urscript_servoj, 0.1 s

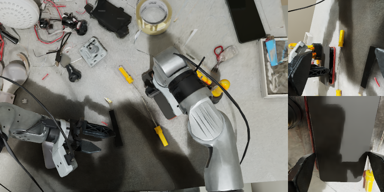R joints -98 -11 83 64 -85 -83 -5, 321 -40 40, -1 3 -100, -53 85 3, 66. L joints -89 86 -109 4 20 -76 10, 173 100 115, -16 -87 -46, -35 49 -80, 78. Camera 153 5 832, 18 0 -98, 1 -100 0
servoj([-1.7021, -0.1959, 1.4430, 1.1188, -1.4847, -1.4421, -0.0913]) # right
rq_move(51) # right
servoj([-1.5500, 1.5038, -1.8952, 0.0782, 0.3551, -1.3189, 0.1704]) # left
rq_move(13) # left

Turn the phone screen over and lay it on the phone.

servoj([-1.7005, -0.1982, 1.4811, 1.1268, -1.4697, -1.4212, -0.0843]) # right
rq_move(84) # right
rq_move(9) # left
